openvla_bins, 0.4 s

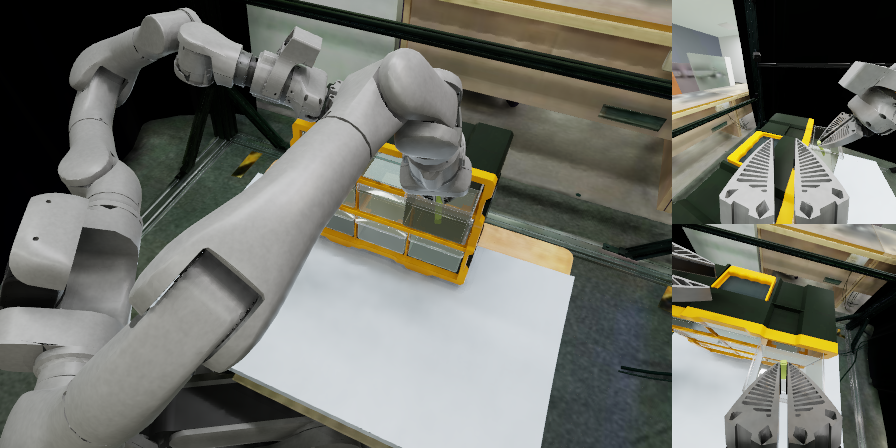R 179 -48 876, 23 23 95, 97 8 -25, 10. L 87 -195 904, 94 26 20, -6 74 -67, 36. Camera 897, 0 -67 -74

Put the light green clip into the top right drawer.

127 128 129 128 128 129 43 128 128 128 128 128 128 80
